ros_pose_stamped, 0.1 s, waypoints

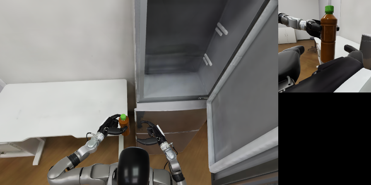R 264 -36 251, 13 99 9, 99 -13 -1, 101, tips -2 50 197, 2 171 199, -6 101 122, -28 105 122, -47 110 119. L 294 71 293, 29 -96 4, 96 29 -6, 58, tips 19 69 195, 22 147 200, 23 99 124, 44 101 121, 65 103 122. Camera -104 -36 1087, 62 3 -78, 6 -100 1
right_pose: {position: {x: 0.2636, y: -0.0360, z: 0.2512}, orientation: {x: -0.509, y: -0.441, z: -0.551, w: 0.492}}
right_gripper: {position: 0.1006}
right_thumb: {thumb_x: -0.0023, thumb_y: 0.0496, thumb_z: 0.1973}
right_index: {index_x: 0.0021, index_y: 0.1712, index_z: 0.1992}
right_middle: {middle_x: -0.0063, middle_y: 0.1012, middle_z: 0.1218}
right_ring: {ring_x: -0.0276, ring_y: 0.1049, ring_z: 0.1216}
right_little: {little_x: -0.0472, little_y: 0.1101, little_z: 0.1194}
left_pose: {position: {x: 0.2938, y: 0.0711, z: 0.2927}, orientation: {x: 0.396, y: 0.569, z: -0.444, w: 0.567}}
left_gripper: {position: 0.0582}
left_thumb: {thumb_x: 0.0194, thumb_y: 0.0694, thumb_z: 0.1954}
left_index: {index_x: 0.0216, index_y: 0.1469, index_z: 0.1998}
left_middle: {middle_x: 0.0232, middle_y: 0.0990, middle_z: 0.1240}
left_ring: {ring_x: 0.0442, ring_y: 0.1007, ring_z: 0.1213}
left_little: {little_x: 0.0649, little_y: 0.1026, little_z: 0.1219}

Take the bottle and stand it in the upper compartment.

right_pose: {position: {x: 0.2649, y: -0.0379, z: 0.2542}, orientation: {x: -0.505, y: -0.438, z: -0.556, w: 0.494}}
right_gripper: {position: 0.1010}
right_index: {index_x: 0.0022, index_y: 0.1715, index_z: 0.1992}
left_pose: {position: {x: 0.2849, y: 0.0487, z: 0.3108}, orientation: {x: 0.416, y: 0.544, z: -0.451, w: 0.572}}
left_gripper: {position: 0.0203}
left_thumb: {thumb_x: 0.0194, thumb_y: 0.0682, thumb_z: 0.1956}
left_index: {index_x: 0.0217, index_y: 0.1477, index_z: 0.2000}
